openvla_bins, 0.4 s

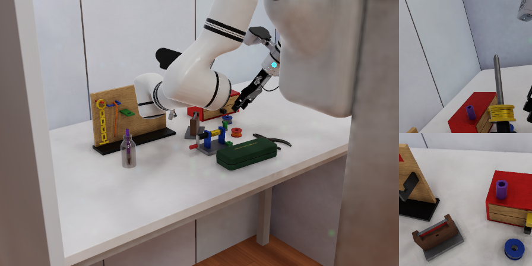R 120 -80 1487, -53 68 51, 54 -19 82, 42. L -8 -104 1370, 28 -10 96, 90 38 -22, 16. Camera 578, 0 -92 -39

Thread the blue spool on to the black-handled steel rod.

129 133 147 139 129 117 167 128 128 128 128 128 128 0
